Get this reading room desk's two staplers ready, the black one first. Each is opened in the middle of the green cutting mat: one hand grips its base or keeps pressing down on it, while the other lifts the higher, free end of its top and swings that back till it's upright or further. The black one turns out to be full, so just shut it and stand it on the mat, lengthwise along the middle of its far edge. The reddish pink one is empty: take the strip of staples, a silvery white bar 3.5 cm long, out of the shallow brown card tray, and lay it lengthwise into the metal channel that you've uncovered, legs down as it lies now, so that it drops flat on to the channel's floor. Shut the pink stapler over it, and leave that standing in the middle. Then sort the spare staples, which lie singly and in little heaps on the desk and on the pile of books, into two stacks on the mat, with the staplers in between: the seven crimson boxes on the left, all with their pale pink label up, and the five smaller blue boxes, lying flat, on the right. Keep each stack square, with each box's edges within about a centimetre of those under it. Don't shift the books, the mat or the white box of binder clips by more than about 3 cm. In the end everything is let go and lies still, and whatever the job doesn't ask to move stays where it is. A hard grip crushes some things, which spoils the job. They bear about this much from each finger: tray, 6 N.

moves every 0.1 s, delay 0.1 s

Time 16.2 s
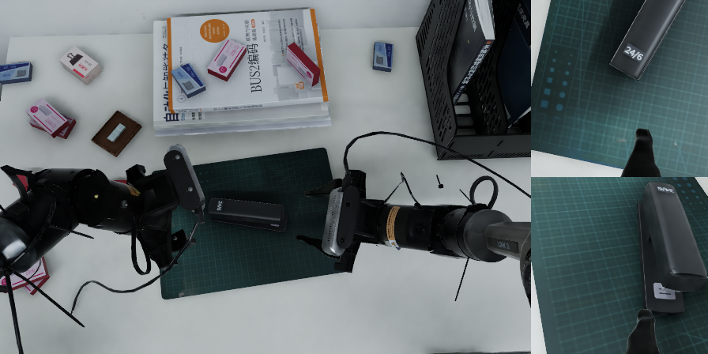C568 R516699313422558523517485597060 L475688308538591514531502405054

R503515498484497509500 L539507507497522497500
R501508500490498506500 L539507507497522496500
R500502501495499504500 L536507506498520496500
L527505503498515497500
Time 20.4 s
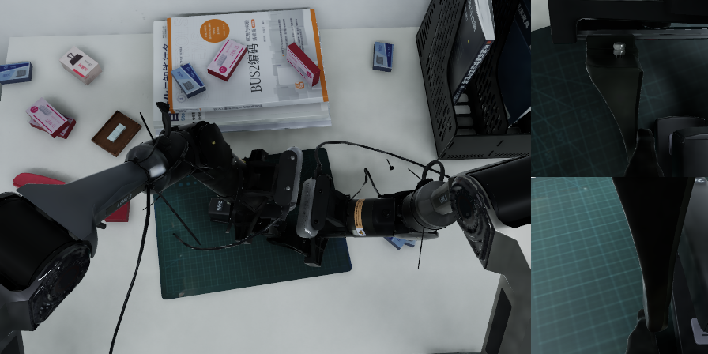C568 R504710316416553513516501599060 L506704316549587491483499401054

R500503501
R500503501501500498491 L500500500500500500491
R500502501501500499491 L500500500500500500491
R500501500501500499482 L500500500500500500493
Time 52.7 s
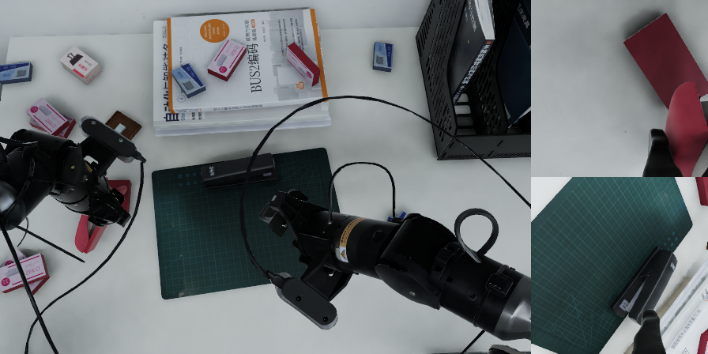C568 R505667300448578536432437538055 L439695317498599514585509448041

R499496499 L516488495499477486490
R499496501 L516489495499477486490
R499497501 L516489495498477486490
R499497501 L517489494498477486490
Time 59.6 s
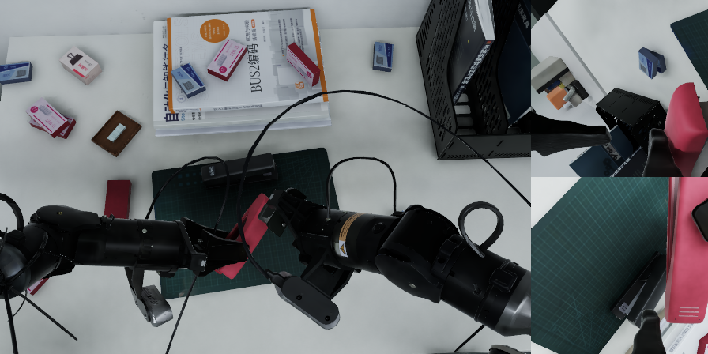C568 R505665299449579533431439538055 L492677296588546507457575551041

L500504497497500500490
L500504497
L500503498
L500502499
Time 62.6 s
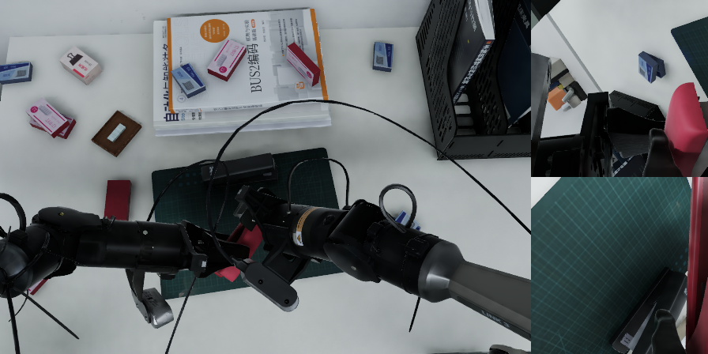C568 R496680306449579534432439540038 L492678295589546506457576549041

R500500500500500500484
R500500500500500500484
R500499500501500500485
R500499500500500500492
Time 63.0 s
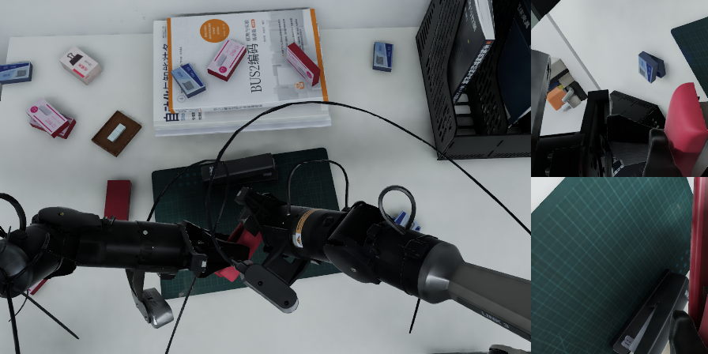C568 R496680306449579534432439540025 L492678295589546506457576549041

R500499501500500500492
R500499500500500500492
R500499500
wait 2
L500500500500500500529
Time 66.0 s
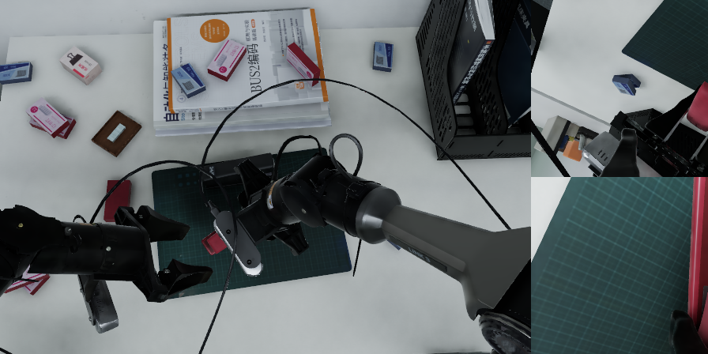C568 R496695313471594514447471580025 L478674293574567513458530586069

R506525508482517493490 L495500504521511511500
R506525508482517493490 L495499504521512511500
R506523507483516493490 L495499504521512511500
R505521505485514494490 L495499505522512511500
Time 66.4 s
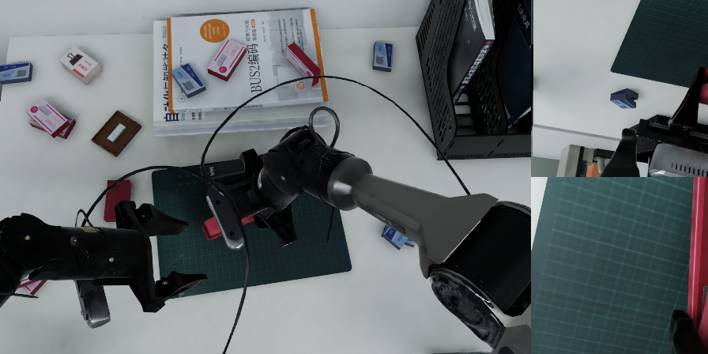C568 R497703317479598502463490592025 L477675293567573517468507594069

R505514501490509496490 L495499505522512511496
R504508498494504497490 L495500505522512511500
R504504497496501498490 L495500505521513511500
R503503497497500499490 L495501504520513510500
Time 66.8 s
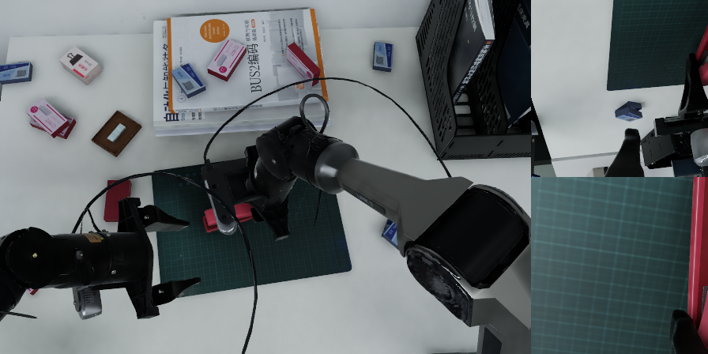C568 R497706318482598497470497595025 L476675293561576523480486597066

R503503497 L495502503520513511500
R503503497 L495503503520513511500
R503503498 L494504503520513511500
R503502498 L494504504520514511500
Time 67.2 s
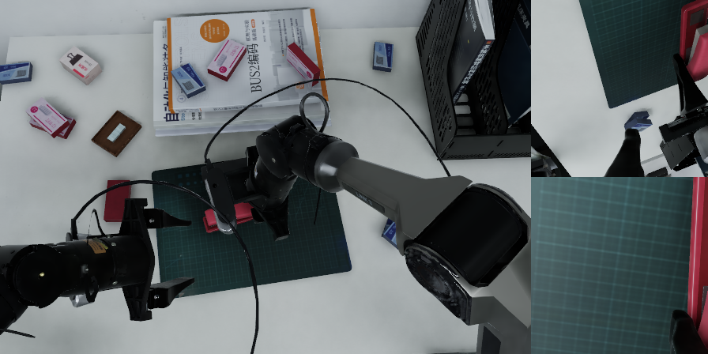C568 R498706318482598496471499596025 L475676294556577530497465594066

R501501499 L495503503520514511500
L495503504520514511500
L495503504520514511500
L495503504520515511500
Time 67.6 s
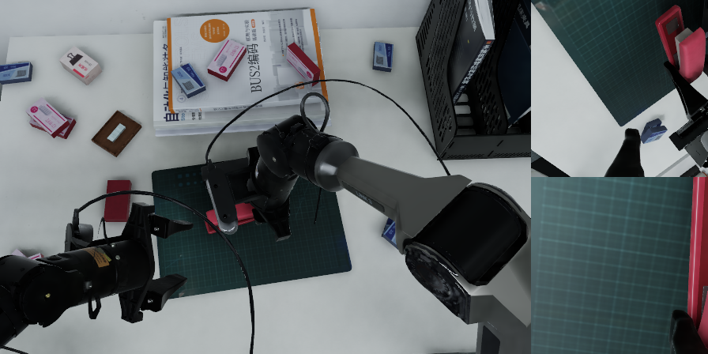C568 R498706318483598495470500595025 L473677295551577538519447583066

L495503504520515511495
L495503504520515511495
L496502504520515510500
L496502504520515510500
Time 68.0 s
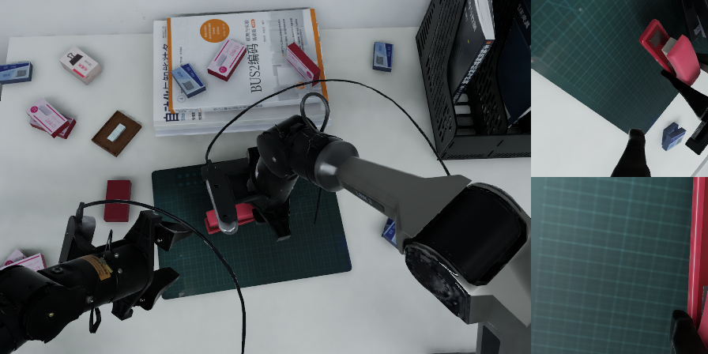C568 R498706318483598495470499595025 L472678295549575543536437569062

L497502504520515511500
L497502505520515511500
L497502505520515511500
L497502505520516511500
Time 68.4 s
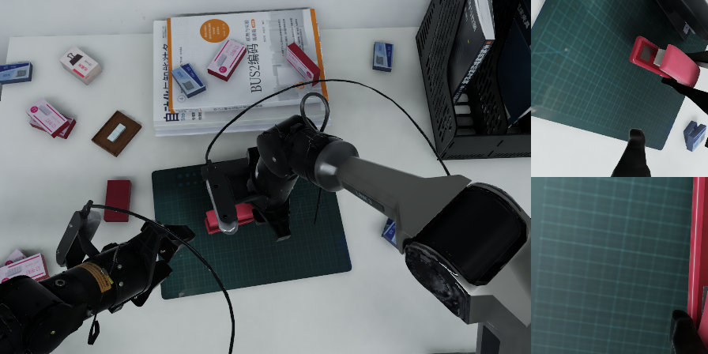C568 R498706318483598495470500595025 L471679296548572550553431549062

L497503505520515511500
L496503506521515512500
L497502506520515512500
L498502506520515512500
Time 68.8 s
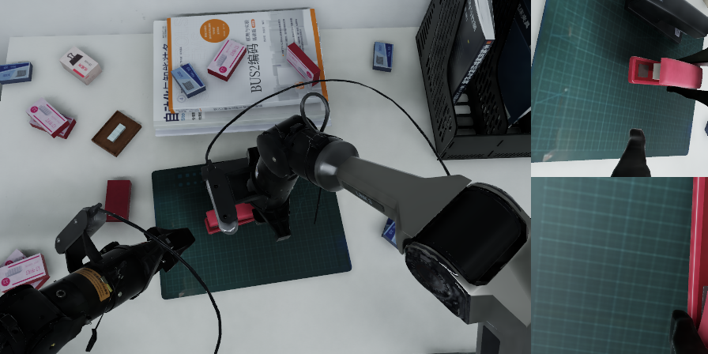C568 R498706318483598495470500595025 L469681298547568555568432526062

L499503505519516512495
L499505505519516513495
L499506505518516513500
L499506505518516513500
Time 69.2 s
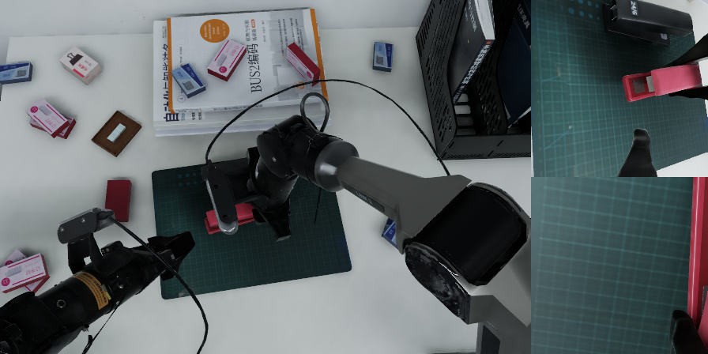C568 R498706318483598495470500595025 L469681299550562561580440497058

L500508503516517513500
L501509502515517513500
L501510503515518513500
L500510504515518513500
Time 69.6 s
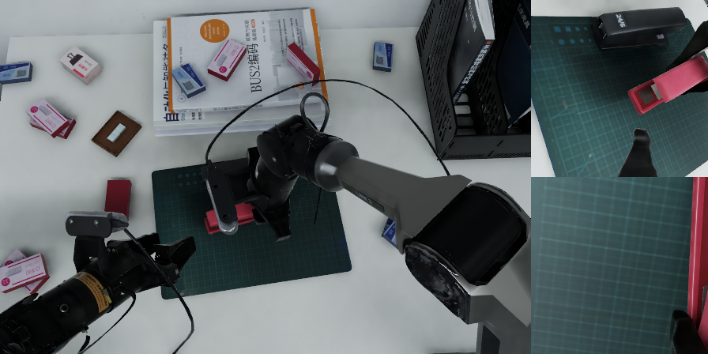C568 R498706318483598495470500595025 L469683300551560562585452476058

L500510504514517513500
L501510503513516512500
L501508502510513509500
L500508502508512508500
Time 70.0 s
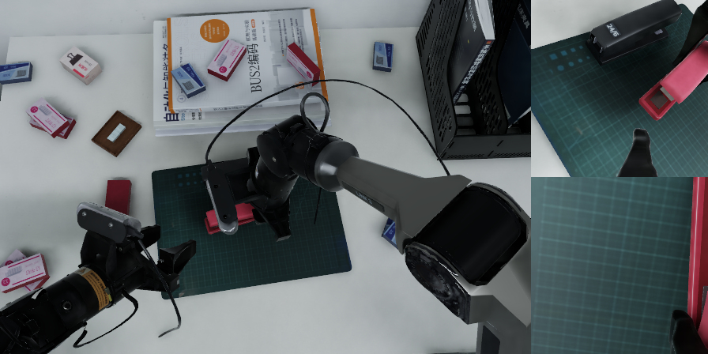C568 R498706318483598495470500595025 L469687302553559560584471454058

L500509502507512508500
L501509503508513508500
L501507502506510505500
L501504500504507503500
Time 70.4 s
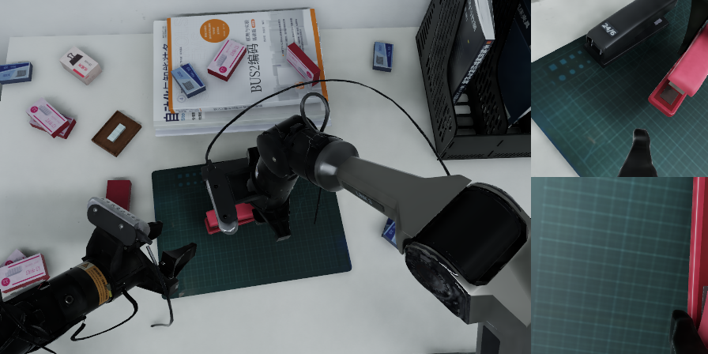C568 R498706318483598495470500595025 L469690303556560557580481443058

L501502499502504501500
hold
hold
L500506502504508503500
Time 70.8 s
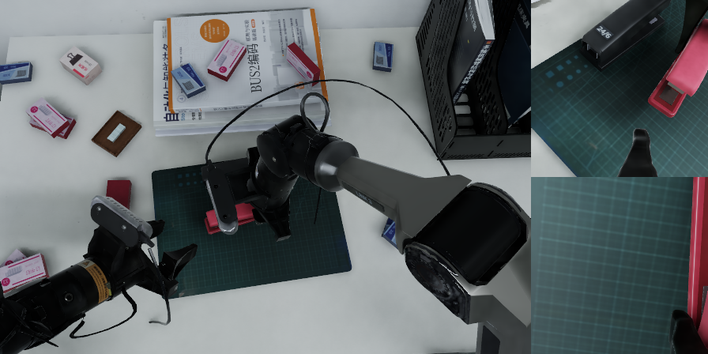C568 R498706318483598495470500595025 L469690303557560557578482441057

L500511504506514507500
L502514505508520508500
L504514507508522507500
L506512510509524504500
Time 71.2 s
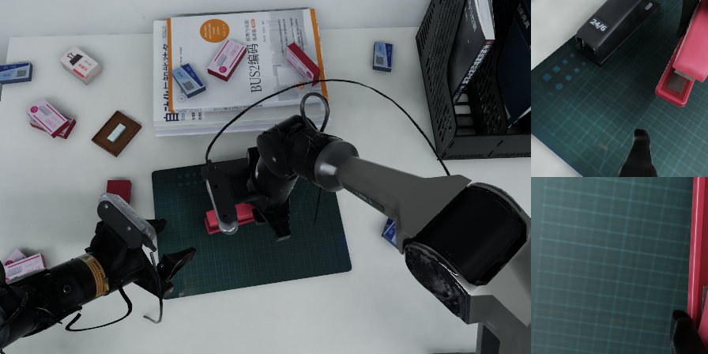C568 R498706318483598495470500595025 L469694304560562551570490429057

L506511511508524502500
L505506508506517500500
L504505507505515499500
L503506507504514498500
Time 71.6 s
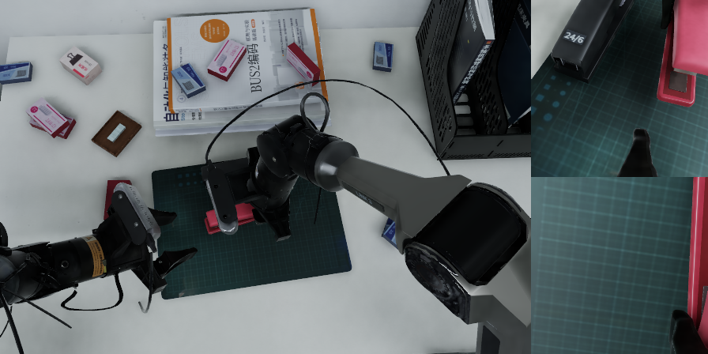C568 R498706318483598495470500595025 L470699307570560538551496414057

L503506507504514498500
L503504505503511498500
L503504505503510498500
L502505505503510497500
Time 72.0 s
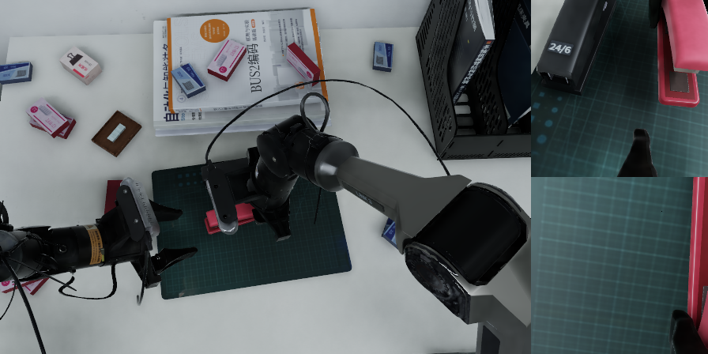C568 R498706318483598495470500595025 L471701308575558531539497408057

L502505506503510497500
L501504505503509497500
L501501503502506498500
L501500502502503499500
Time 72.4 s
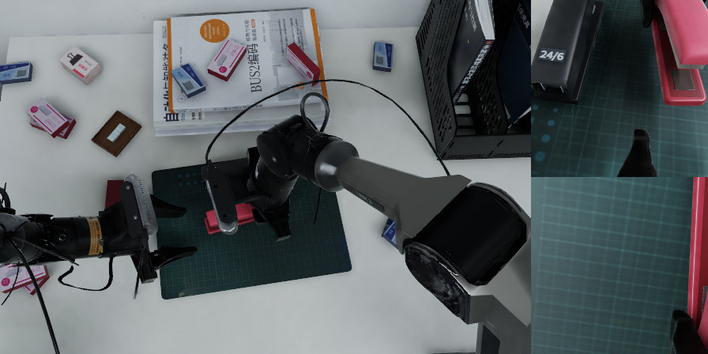C568 R498706318483598495470500595025 L471703309580555523529498404057

L501499502
L501498503
L501498503
L501498503
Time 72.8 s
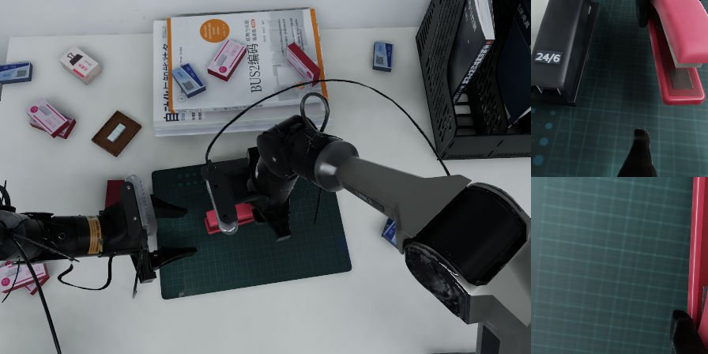C568 R498706318483598495470500595025 L471703309580555523528499404057

L500498502
hold
hold
hold
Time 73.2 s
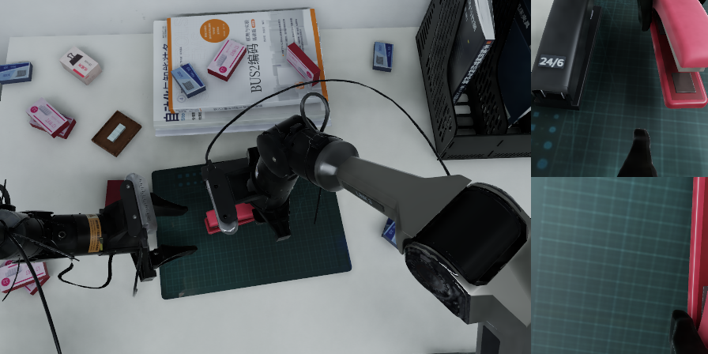C568 R498706318483598495470500595025 L471703310580555523528499404057

hold
R501504501
R501507503500501500490
R502509504
R502508503
R501508504
R501509503
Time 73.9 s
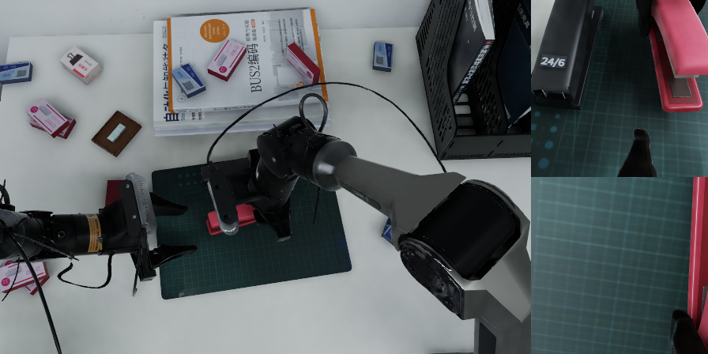C568 R499709318483598494471501596025 L471703310580555523528499404057

R501508502
R501507501
R501505501
R501504501
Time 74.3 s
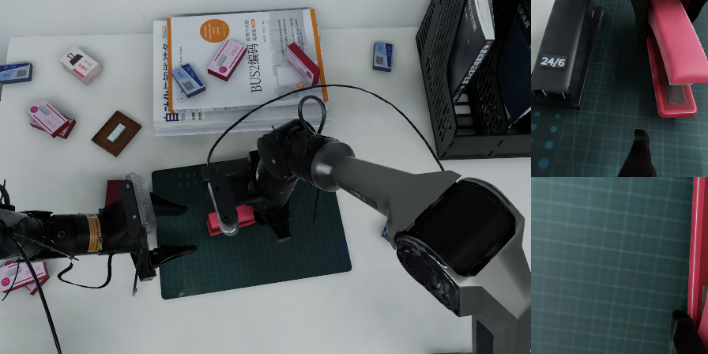C568 R499710318483598494471501596025 L471703310580555523528499404057

R501504501
R501503501
R501503501
R501502501
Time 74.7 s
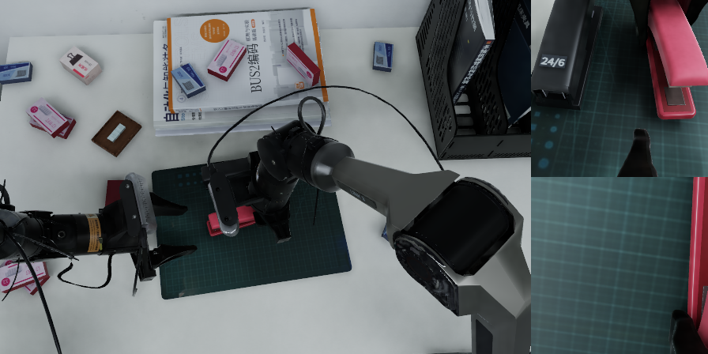C568 R498711318483598494471501596025 L471703310580555523528499404057

R501502501
R501502501500501500529
R501501501500501500529
R501501501500501500518
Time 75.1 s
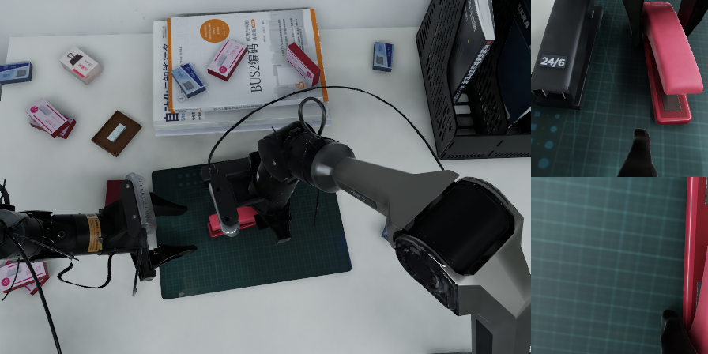C568 R499711318483598495471500596042 L471703310580555523528499404057

hold
hold
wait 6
R493497497499499504500 L507505502
R486494495497499510500 L513510505500498500500
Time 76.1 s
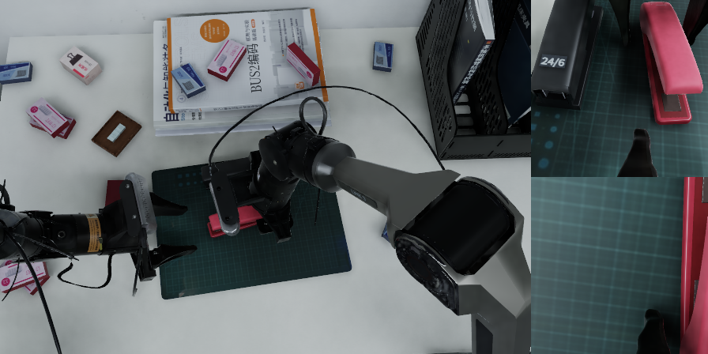C568 R498711318482598494472500596052 L471703310580555523528499404057

R480491494496499514500 L518514508
R479489495497499515500 L519515509500497500500
R483490496499499512500 L514513508
R485489497499499511500 L511511506
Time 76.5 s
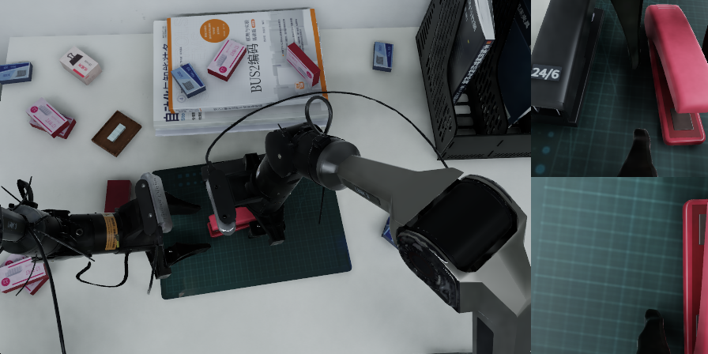C568 R493711316470595489472502596052 L477707312581554524529499404057

R486489498499499510500 L509510505
R487488499500499510500 L508508504
R488489499500498509500 L506508503
R491490499501498506500 L504507502
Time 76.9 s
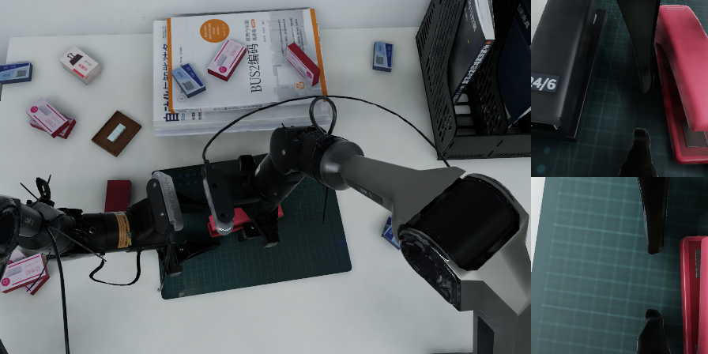C568 R490709315461591486472502596052 L480709313581554525530499405057

R491490499501499506500 L504506502
R491490499500499506500 L504506502
R490490498500499507500 L504506502
R492491499500499506500 L503506502
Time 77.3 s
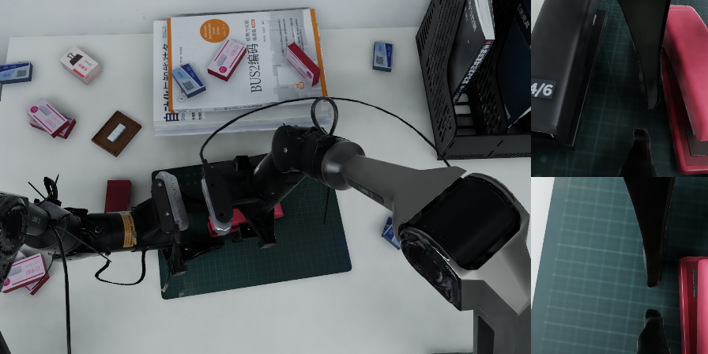C568 R487708314456589485471502596052 L481710314581554525530499405057

R495492500501499504500 L501505502
R497493501 L500504501
R499494501 L500504501
R499494501 L500504501
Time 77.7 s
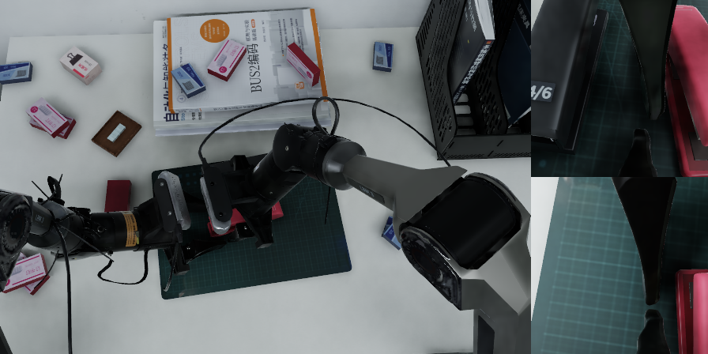C568 R486707314453587485471501596052 L482710314581554525530499405057

R499494501502499501491 L500504500499499501491
R498495501501500501491 L500503500499499501491
R499497501501500501492 L500501500500499500482
L500501500500499500482
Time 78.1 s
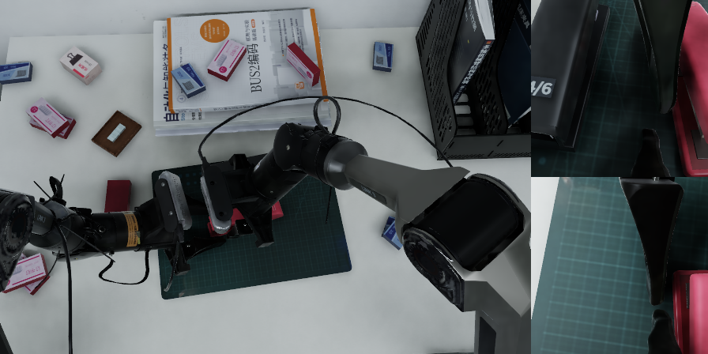C568 R486706314453587485471500596043 L482711314580554525531499405046

L500500499500500500482
L500500499500500500482
L499500498499500500482
L499500499500500500483
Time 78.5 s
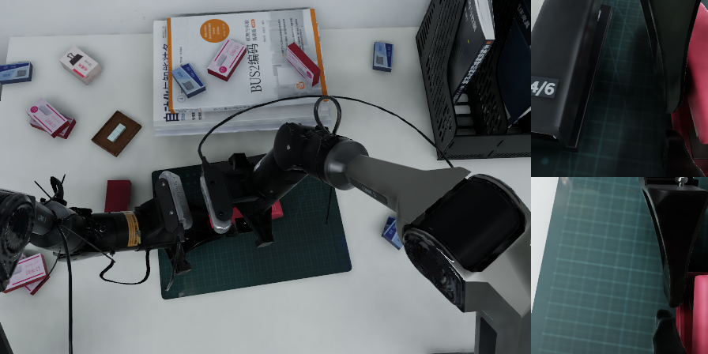C568 R486706314452587486471500596041 L482711315580554526531500405027

L500500499500500500491
L500500499500500500491
L500500499499500500491
hold
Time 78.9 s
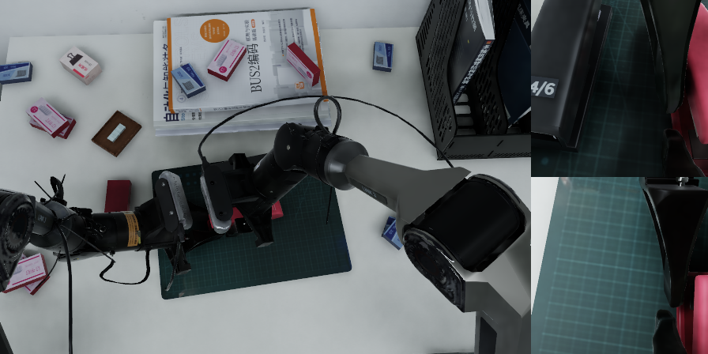C568 R486706314452587486471500596041 L482711315580554526531500405027

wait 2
R500500500500500500495
R500500500500500500495
R500500500500500500495
R500500500500500500495
R500500500500500500495
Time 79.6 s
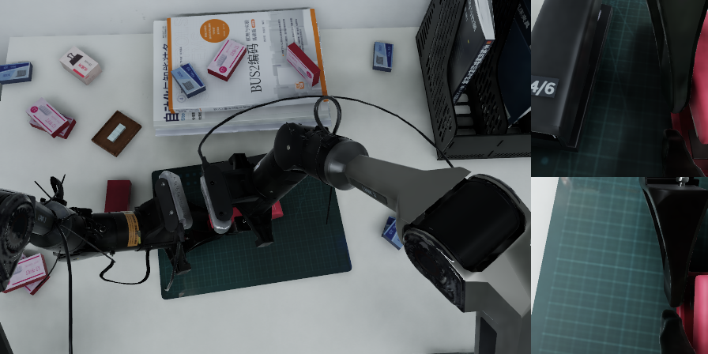C568 R486706314452587486471500596034 L482711315580554526531499405027

R500500500500500500495
R500500500500500500495
R500500499500500500495
R500500499499499500495
